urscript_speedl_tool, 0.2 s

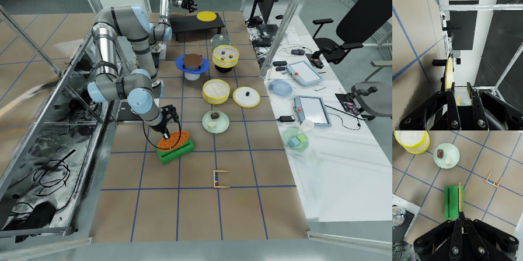R -152 705 376, 15 98 9, 46 1 -89, 3. L -7 837 2053, 89 1 -45, 0 -100 -1, 36. Camera 998, -1 87 49, 100 1 0

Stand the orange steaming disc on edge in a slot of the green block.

speedl(in_tool([-0.007, 0.000, 0.048, 0.00, 0.00, 0.00]), a=5) # right
rq_move(254) # right
speedl(in_tool([0.000, 0.000, 0.000, 0.00, 0.00, 0.00]), a=5) # left
rq_move(151) # left
